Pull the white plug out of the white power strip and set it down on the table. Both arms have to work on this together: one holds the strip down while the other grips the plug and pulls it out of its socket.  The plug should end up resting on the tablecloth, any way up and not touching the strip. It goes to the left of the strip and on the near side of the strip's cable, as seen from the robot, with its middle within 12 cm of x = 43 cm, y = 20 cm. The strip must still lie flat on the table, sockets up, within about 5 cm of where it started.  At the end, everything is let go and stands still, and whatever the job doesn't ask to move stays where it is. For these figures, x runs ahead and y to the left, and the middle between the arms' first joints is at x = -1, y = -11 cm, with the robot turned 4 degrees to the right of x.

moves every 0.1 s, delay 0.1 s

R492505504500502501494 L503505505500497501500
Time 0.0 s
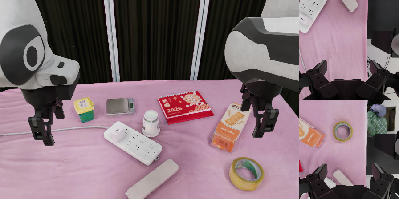C541 R566612352503600500501500400085e565528233 L442615350500600498499498400085e441529234

R484510509501504502494 L507510511499494503500
R473517515501507503486 L511516517498491504500
R464524518501508504492 L514523522497489505500
R459531520500509505482 L515527527496488506495
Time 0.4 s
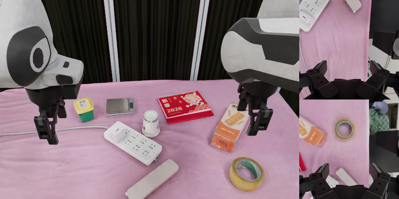C541 R562613354501600503498503400074e565528235 L444616352498600499504499400085e442528236

R457534521499510506490 L515528529495487506495
R464531518499509505489 L512524527495489505495
R465530518499509505487 L511523527495488505500
R463530519500509505487 L511523528496488505500
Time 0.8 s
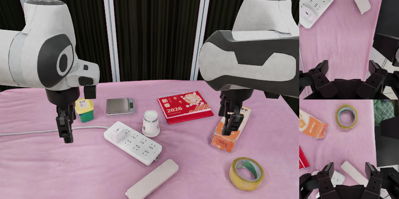C541 R551620360497600504489504401060e565525242 L448623358494600496516497401080e444524247

R461529520500510506488 L511523528496488506500
R458530521500510506486 L512526530496487507494
R458531521499510506487 L513527531496487507494
R457531522499510506488 L513529533496486507495
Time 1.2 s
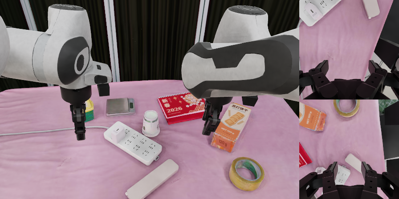C541 R541627365493600507480505402040e564523250 L453628365490599492528495404077e446521259

R468524517499508504500 L509523526497490506500
R468523519499508505487 L509523527497490506500
R465523521499509505487 L510524528497489506500
R460525523500510506488 L512526531497487507500
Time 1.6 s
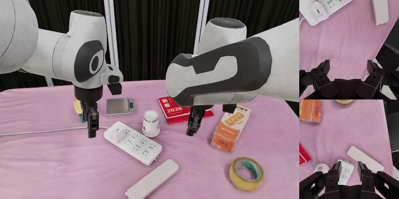C541 R532633369490599508472505404027e562521259 L456634372486598488539494408074e446521273

R467522518499507505500 L509521525497490506500
R466524518499507505487 L510523525497490506494
R465526520499508505487 L510524526496489506494
R460529523500510506488 L512525527496488507495
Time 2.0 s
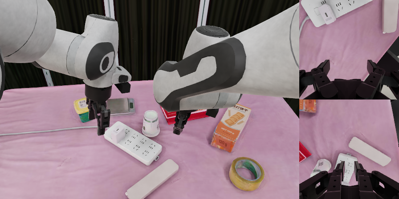C541 R523638373487599510465505406014e560521268 L460640378484597485549495413071e446522285

R467524517499508505500 L509520521496491506500
R466527518499508505492 L510521521496491506500
R465528519499509506492 L510521521496491506500
R462530522500510506493 L511522523496490507500
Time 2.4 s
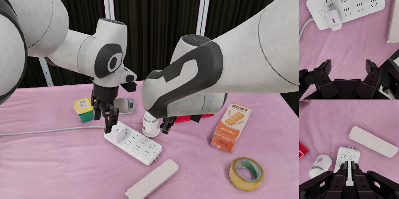C541 R513645378484598513457505410001e558521279 L463646385481596481559495420069e446525297

R460535522500510507500 L513523524496489507495
R459538523500510507500 L514525525496489507495
R465535520499509506500 L512523522496490507495
R467536520499509505499 L511523523496490507500
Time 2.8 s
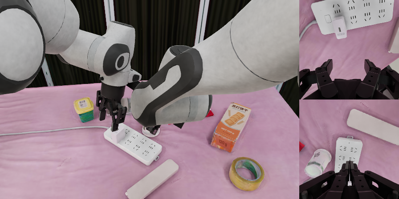C541 R504652383480597516449504414001e556524288 L467650390480595477567496426064e446529306

R469534520500508505499 L509521522497491507500
R475528517500506503499 L506517519497493506500
R479527515500505503499 L505516517497494506500
R483525513500505502499 L503514515498494506500
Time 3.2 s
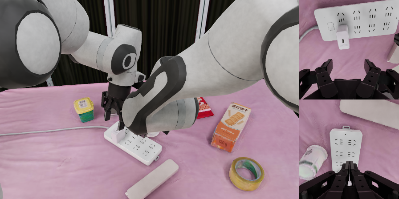C541 R496659387477596517443501418001e553527299 L470655395479594473573496432064e446534315

R486523513500505502499 L502513514498495506500
R489519510500503501499 L501511511498496506500
R491518509 L501510509498497505500
R492516508 L500509508499497505500
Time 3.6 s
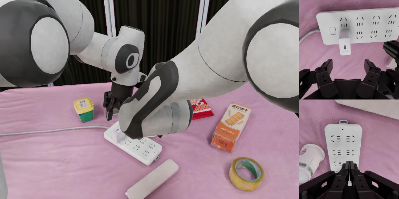C541 R493664389475595518440500420001e551530305 L472657398479593470576497435064e447538320

R493516508 L500508508499497505500
R493516508 L499508508499497505500
R494514507 L498507507499498505500
R494515507 L499508507499498505500
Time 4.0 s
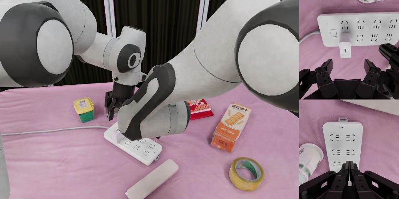C541 R491666390475595518440500420001e550532307 L473658399479593469578498438064e448539322

R494515507 L499509507498498505500
R494513506 L498508506498499505500
R495512505 L498507505499499504500
R496510504 L497506504499499504500
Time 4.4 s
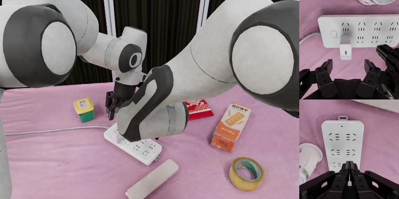C541 R491668390475595518440500420001e549533309 L473659400478592468579498439064e448541323

R497508504 L496505503499500504500
R498508504 L496505503499500504500
R498507504 L497505503499500504500
R498507503 L497505503499500504500
R497507503 L497505503499500504500
R497508503 L496505503499500504500
R497508503 L496505503499500504500
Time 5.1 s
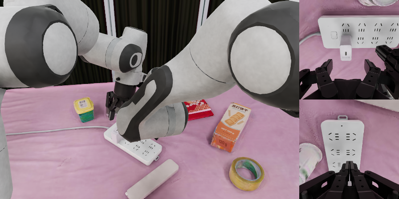C541 R490668391475595518440499420001e549533309 L473659400478592468579498439064e448541324

R497508503 L497505503500500503500
R498508503 L498504502
R498508503 L498503502
R498507503 L498503502
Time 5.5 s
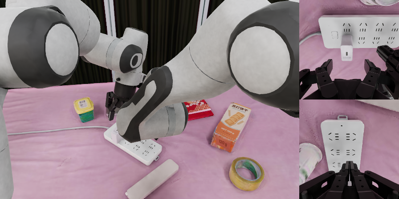C541 R490669391475595518440500420001e549533310 L473660401477592468579499439064e449542324

R498506503 L498503502
R498505503 L498503502
R498504503 L498503502
R498504503 L499503502
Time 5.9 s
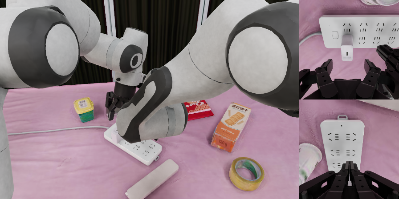C541 R490669391475595518440500420001e549534310 L473660401476592468579499439064e449542325

R498504502 L499502502
R499504502
R499504502
R499503502
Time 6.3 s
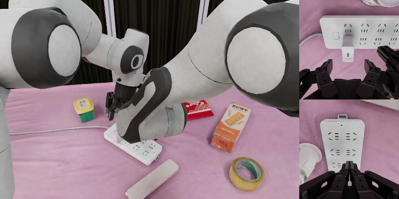C541 R490669391475595518439500420001e549534310 L472661401475592468579500439064e449542325

R499503502
R499503501
R499503501
R499503501
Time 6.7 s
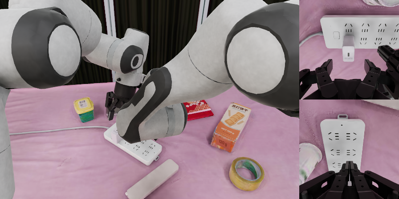C541 R490669391475595518439500420001e549534310 L472661401475591468579500439064e449542325

R499503501
R499503501
R499503501
R499502501
hold
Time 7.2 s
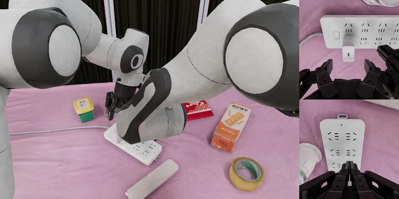C541 R490670391476595518439500420001e548534311 L472661401475591468579500439064e449542325

hold
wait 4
R501507499 L500507499
R501515498 L500514499
R501519498 L500523500
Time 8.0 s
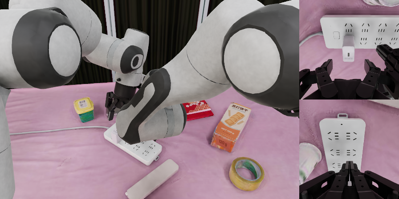C541 R490671391476595519439500421001e548535312 L472661401475591468579500439064e449543326

R500519498 L500529501
R500515498 L500527502
R500509499 L501525502
R500505501 L501520503
